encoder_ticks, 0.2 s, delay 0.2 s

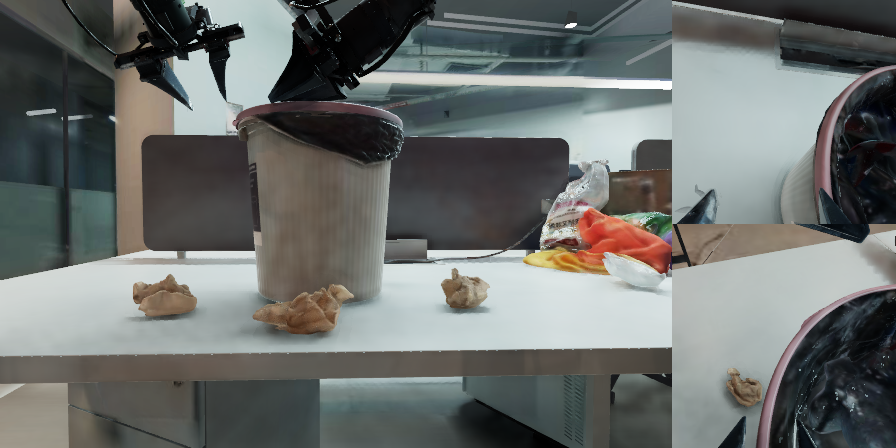R joints 32 110 105 -29 -32 -21, 416 69 267, 28 82 -49, 94 -33 -2, 22. L joints -14 102 105 -40 -3 -21, 504 201 298, 78 -13 -61, 5 -96 27, 49. Camera -33 -7 122, 100 2 -2, 2 -100 0
2409,3299,3245,1715,1681,1811,22,1891,3206,3247,1597,2013,1811,49

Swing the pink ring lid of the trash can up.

2411,3294,3235,1731,1682,1814,22,1891,3206,3247,1597,2013,1811,48
